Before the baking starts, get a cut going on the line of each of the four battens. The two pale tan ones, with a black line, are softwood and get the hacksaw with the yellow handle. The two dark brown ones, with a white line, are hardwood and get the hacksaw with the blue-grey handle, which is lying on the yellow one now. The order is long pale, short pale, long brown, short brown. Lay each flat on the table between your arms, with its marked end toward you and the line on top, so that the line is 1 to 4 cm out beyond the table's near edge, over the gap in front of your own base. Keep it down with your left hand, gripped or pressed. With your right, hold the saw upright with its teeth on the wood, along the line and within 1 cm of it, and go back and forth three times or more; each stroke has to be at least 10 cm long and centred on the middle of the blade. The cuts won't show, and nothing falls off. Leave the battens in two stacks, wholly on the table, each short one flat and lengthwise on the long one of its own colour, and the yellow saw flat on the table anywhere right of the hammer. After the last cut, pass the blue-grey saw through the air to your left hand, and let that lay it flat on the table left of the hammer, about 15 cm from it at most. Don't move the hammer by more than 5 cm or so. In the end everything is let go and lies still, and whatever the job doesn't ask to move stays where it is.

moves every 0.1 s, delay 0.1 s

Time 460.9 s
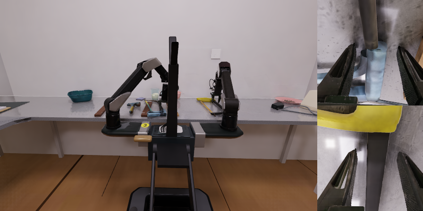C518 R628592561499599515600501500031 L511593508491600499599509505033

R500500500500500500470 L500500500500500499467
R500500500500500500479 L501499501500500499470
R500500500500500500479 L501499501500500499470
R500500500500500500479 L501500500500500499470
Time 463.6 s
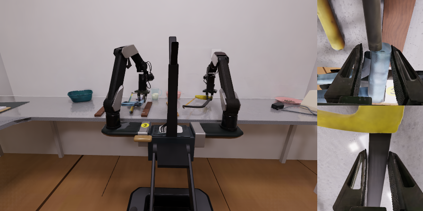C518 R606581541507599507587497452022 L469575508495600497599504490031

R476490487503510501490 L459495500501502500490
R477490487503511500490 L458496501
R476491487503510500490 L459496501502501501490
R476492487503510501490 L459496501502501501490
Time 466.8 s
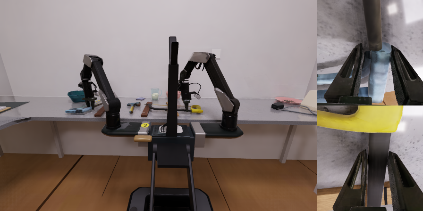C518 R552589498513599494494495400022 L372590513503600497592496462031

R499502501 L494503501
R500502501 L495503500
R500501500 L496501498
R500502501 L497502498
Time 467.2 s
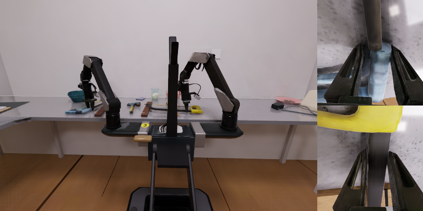C518 R552589498513599495494495400022 L371592514502600499592497461031

R499503501 L498504498
R499502500 L499503498
R500501500500500500527 L499502497499500500518
R500501500499500500527 L499500497499500500518
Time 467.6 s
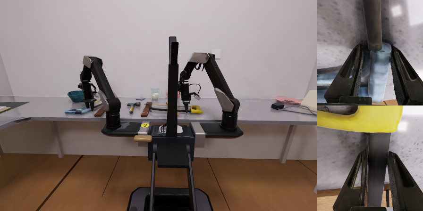C518 R552590499512599496494496400024 L370592514501600499592499461031

R500500500499500500522 L499500497499500501516
R500500500499500500505 L500500498
L501500498
L500500498
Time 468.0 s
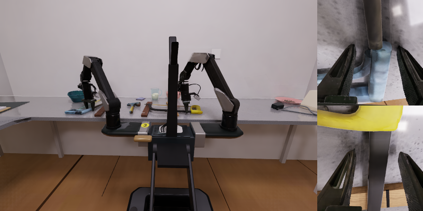C518 R552590499512599495494496400048 L370593514501600499592499461048

hold
hold
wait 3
R500495500 L500496500
R500490500 L500492500
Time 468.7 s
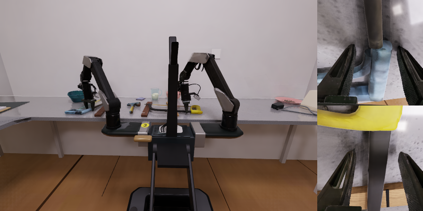C518 R552590499513599495494495400048 L370593514500600498592499461048

R500480500501499500500 L501483500
R499473501502498501500 L501474502501499500500
R499472504503494502514 L508471502501497501532
R499476505504490503514 L513472502501495501532
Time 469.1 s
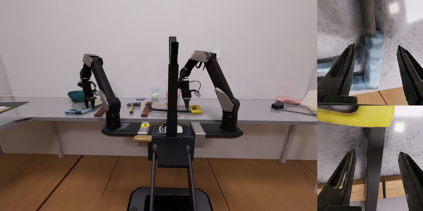C518 R552583499513599494497495400051 L371587513502600497593498463054

R500483506505485503508 L524476500500493500518
R501488507505482503500 L530481499499492500500
R502491507505482503500 L535487498499492499500
R503492507506482502500 L536490498499491499500
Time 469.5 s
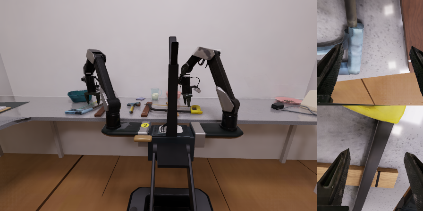C518 R552578501510599502520500402061 L380579513502600497597497474079

R504491507507482501500 L537494498499491499500
R503491507507481501500 L538497499499491499500
R503491507506481501500 L538498499499491499500
R504491507506482501500 L538499498499491499500
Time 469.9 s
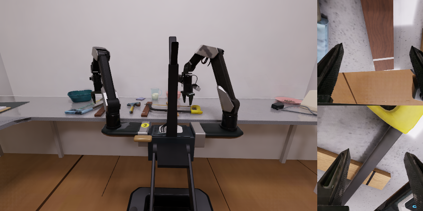C518 R554576503507599511547507412061 L394577511504600494599495489079

R504490507507482500500 L538498498500491500500
R504490506507482499500 L538498498500491499500
R504490506507482499500 L538498498500491499500
R504490506508482499500 L538499498499491499500
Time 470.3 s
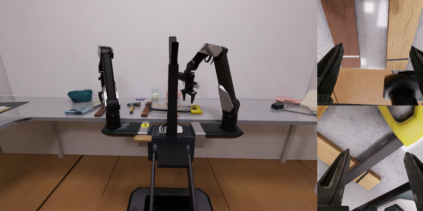C518 R555573506504598520569512429061 L409577510506600493600495505079

R505490506508483498500 L538499498499492499500
R505490505508483497500 L538499499500492499500
R505490505508483497500 L538499499500491499500
R505489505508483497500 L538498498499491499500
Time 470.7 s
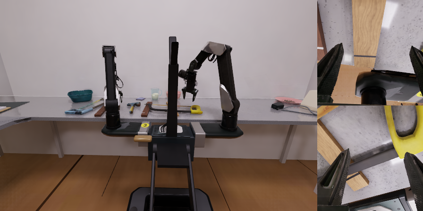C518 R557570508501596529586514451061 L423577509508599492598494521079

R506489505508483496500 L538498498499492499500
R506489505508483495500 L539499498500492499500
R506489504508483495500 L539499498500492498500
R505489504508484495500 L538499498499492498500
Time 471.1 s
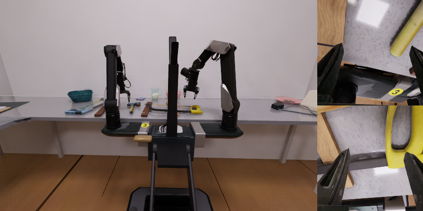C518 R559566510498592539598510481061 L439576508510599492592494538079

R506488504509484494500 L538498498499491499500
R506488504509484493500 L539499498500491499500
R507489503508484493500 L539498498500492498500
R507489503508485493500 L539498498500492498500
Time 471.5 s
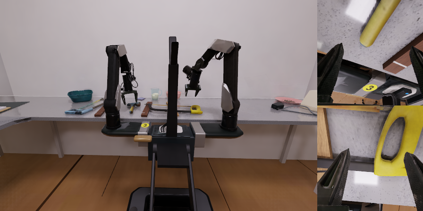C518 R560563511497588547600502503061 L452576507512599492586494550079

R508489502509485492500 L538497498499492499500
R507488502509485492500 L539497499500492498500
R507488502509486491500 L539497498499491498500
R508488502509486491500 L539498498499491498500
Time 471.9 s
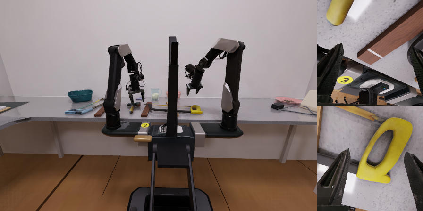C518 R563560512496583555596488526061 L466575506515599493577493563079

R508488501509486490500 L540497498499492498500
R508488501509487490500 L540497498499492499500
R508488500509487490500 L540497498499492499500
R509489500509487489500 L539498497499491499500
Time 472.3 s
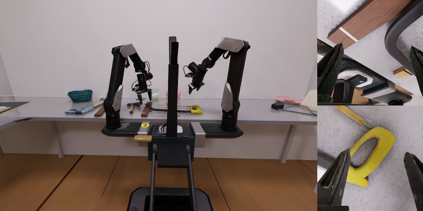C518 R566556513495578563585470544061 L480574505518598493567493574079

R509488500509487489500 L538498497499491499500
R509488500509488488500 L538497497499491498500
R510488499509489488500 L539497498499491498500
R509489498508489488500 L539498498499491499500
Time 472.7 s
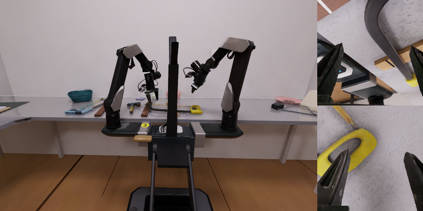C518 R569552513496571570567450554061 L495572504520598494554494584079

R510488498508489487500 L539498497499491499500
R510488499509489486500 L539498496498491499500
R511488498509490486500 L539497497498491499500
R511489497508491486500 L539498498499491499500
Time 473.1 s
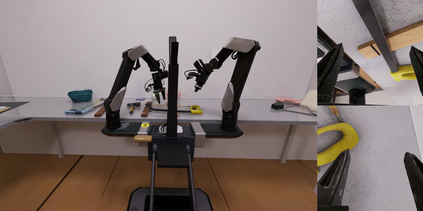C518 R572549513497564577545432558061 L509571503522597495541495591079

R511489497508491486500 L539498497499491499500
R511489497508491486500 L539498496499491499500
R511489496508492485500 L539498497499491499500
R511489496508492485500 L539498497499491498500
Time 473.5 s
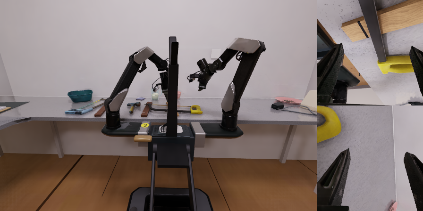C518 R576545512499557582520419556061 L523570503524597496527497596079

R507492497506495492500 L525499498500495499500
R507493497505497493500 L522499498500496499500
R508493497505497490500 L522499498499493499500
R507494497505496491500 L525499500499494499500
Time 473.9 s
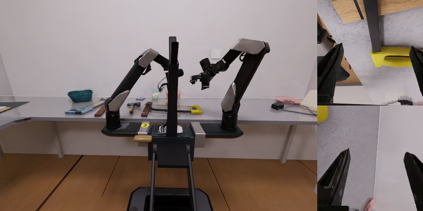C518 R579543511501551586501414551061 L533569502525597498517498599079

R504496498503498495500 L515501498
R504496498503498496500 L513500500500498499500
R504496498503498494500 L512499499500496500500
R505496497503498495500 L513499499500497499500
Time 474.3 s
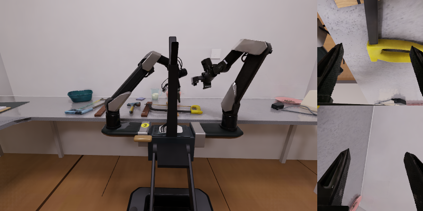C518 R581541510502547588490412547061 L539569502526597498511499599079

R503496498502498496500 L511501498500498499500
R503496498502499496500 L509501499
R503497499502499497500 L508500499500498500500
R503497498502499497500 L508500499
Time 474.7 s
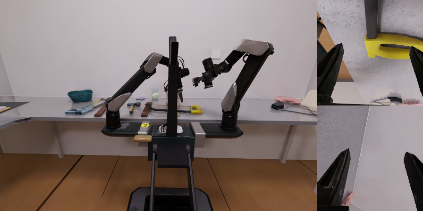C518 R582540510503545589483412545061 L543568501526596499508499600079

R503497498503498496500 L509500499499498500500
R503496498503499497500 L507501499
R502498498 L505501499
R501498499 L502500499
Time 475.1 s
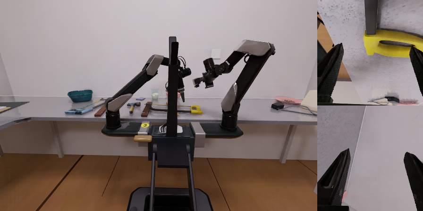C518 R583539509504543590478412543061 L545568501526597499506499600079

hold
hold
hold
hold
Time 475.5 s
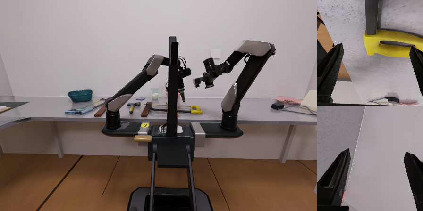C518 R583539509504543590478412542061 L545568501526597499506499600079

hold
hold
L501505499500500500465
L502510499500500501465
L504520497500500503479
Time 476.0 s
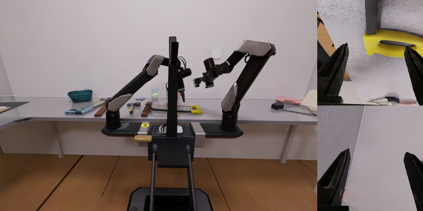C518 R583539509504542591478412542061 L546570501526597499506500600048

L507527495500499504500
L508533494500499505500
L507531495500500505500
L505521498
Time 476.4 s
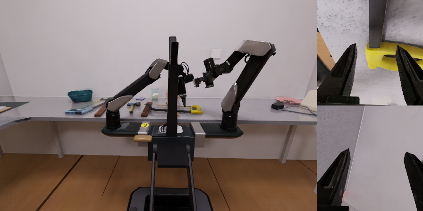C518 R583539509504542591478412542061 L548579499521598499505500600045

L503516500
L502514500
L501513500501500501500
L500511500
